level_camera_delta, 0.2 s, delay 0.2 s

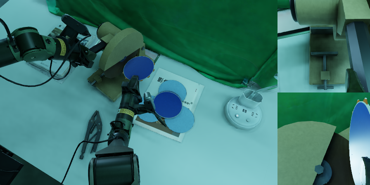R -7 690 424, 21 5 98, 25 96 -10, 3. L -156 569 447, 42 76 49, 76 0 -65, 24. Camera 829, 1 88 47, 100 -1 0

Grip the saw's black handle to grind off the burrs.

R505499489500455473497 L500500500500500500476
